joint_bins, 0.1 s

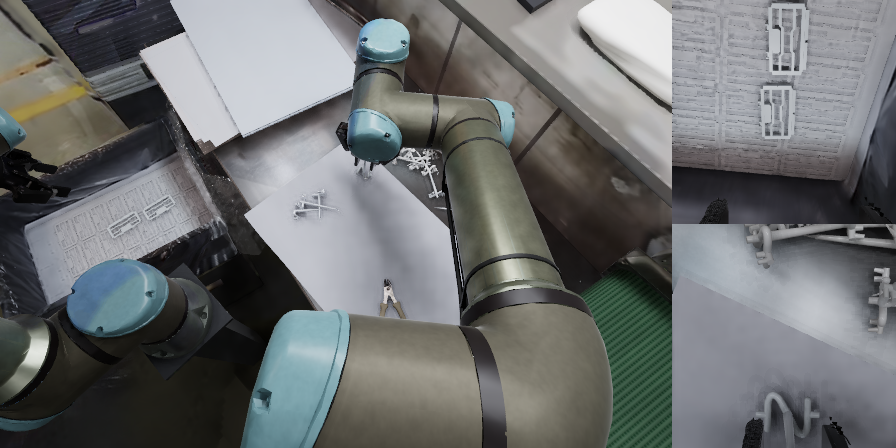R joints 128 -47 70 -112 -90 -161, 503 264 62, -1 -1 -100, 35 -94 1, 31. L joints 179 -79 130 -137 -120 99, 3 712 43, 49 -7 -87, 13 99 0, 66. Camera 142 3 760, 28 27 -92, 70 -71 1

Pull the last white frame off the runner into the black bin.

128 125 122 137 128 128 90 128 128 128 128 128 128 193
